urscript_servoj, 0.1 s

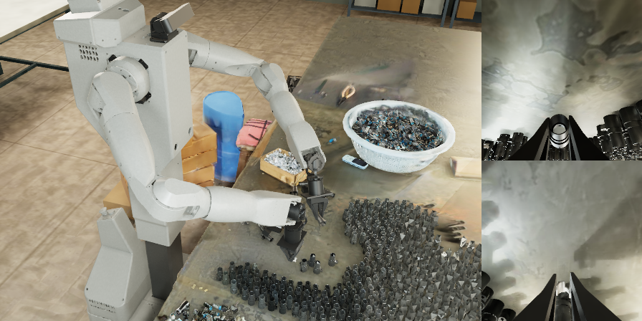R joints -64 -41 91 78 35 37 62, 620 -192 37, 1 0 -100, 15 99 0, 14. L joints 64 33 -94 -76 -115 -42 -7, 663 42 44, 26 -34 -91, 80 60 0, 19. Camera 899 -1446 1310, -29 77 -56, 94 35 0
servoj([-1.1093, -0.7101, 1.5824, 1.3579, 0.6060, 0.6467, 1.0842]) # right
rq_move(215) # right
servoj([1.1232, 0.5751, -1.6326, -1.3336, -2.0010, -0.7409, -0.1220]) # left
rq_move(202) # left

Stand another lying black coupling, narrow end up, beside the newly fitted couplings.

servoj([-1.0933, -0.7437, 1.5475, 1.3631, 0.5300, 0.6044, 1.0473]) # right
rq_move(227) # right
rq_move(212) # left
